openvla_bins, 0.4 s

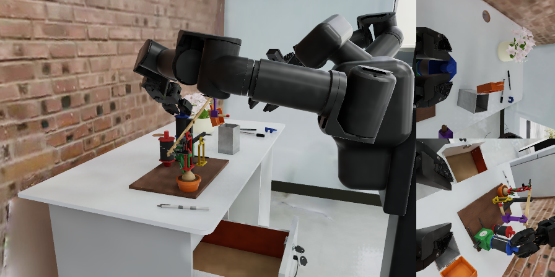R 186 -111 1268, -61 73 -32, -64 -21 74, 60. L -97 -96 1225, 26 39 88, 94 9 -32, 23. Camera 423, 0 -96 -27

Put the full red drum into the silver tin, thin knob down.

128 128 128 128 128 128 187 128 128 126 128 127 129 90
